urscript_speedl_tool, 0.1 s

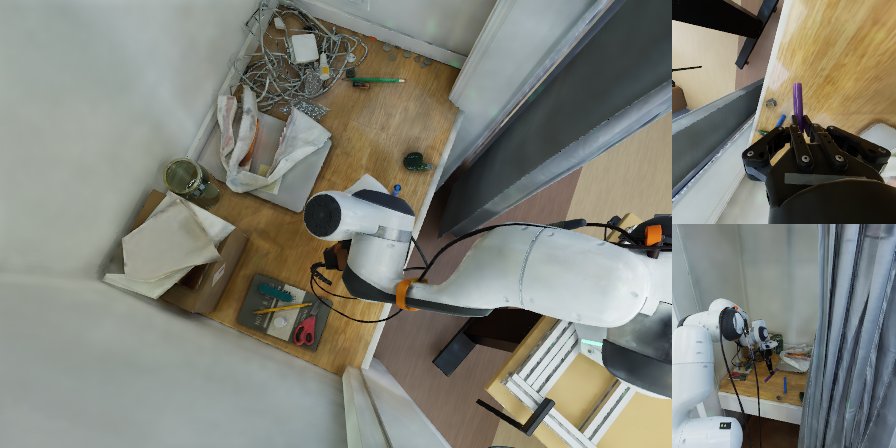R 81 984 209, 31 93 19, -95 32 1, 17. Camera 1102, 0 98 20, 100 0 0

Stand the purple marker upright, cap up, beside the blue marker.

speedl(in_tool([0.026, -0.025, -0.008, -0.08, -0.70, 0.17]), a=5)
rq_move(255)
